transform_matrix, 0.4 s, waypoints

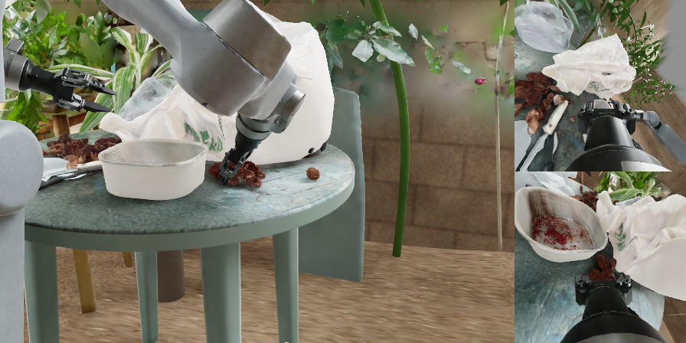R 439 -318 28, 57 44 -70, 82 -29 49, 76. L 423 -27 171, 49 -80 -34, -33 -53 78, 53. Camera -605 -702 359, 91 29 -29, 30 -95 0
right matrix: -0.011 0.824 0.567 0.439 0.849 -0.292 0.440 -0.318 0.528 0.486 -0.697 0.028; gripper: 0.076
left matrix: 0.804 -0.332 0.494 0.423 0.274 -0.530 -0.802 -0.027 0.528 0.780 -0.335 0.171; gripper: 0.053

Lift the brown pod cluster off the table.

right matrix: -0.009 0.823 0.567 0.440 0.849 -0.294 0.439 -0.319 0.528 0.486 -0.697 0.028; gripper: 0.024
left matrix: 0.804 -0.331 0.493 0.423 0.273 -0.531 -0.802 -0.027 0.528 0.780 -0.336 0.171; gripper: 0.052
